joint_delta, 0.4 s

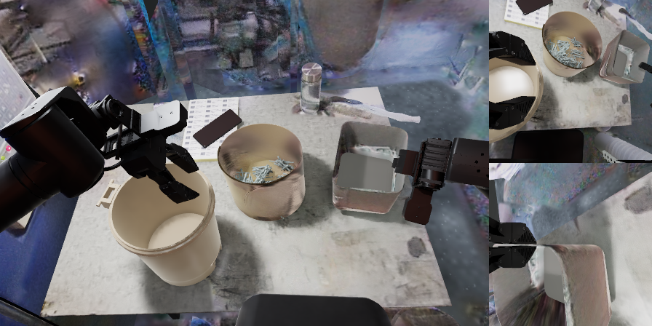R joints -61 -55 56 -93 56 -38 69, 606 -286 147, 59 -11 -80, 24 97 5, 3. L joints 47 111 74 -120 47 57 -67, 425 214 333, 18 -36 -92, -98 -14 -14, 55. Camera 11 14 939, 60 12 -79, 7 -99 -10

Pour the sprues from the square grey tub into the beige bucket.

R512509508523513503473497 L500500500500500500500501
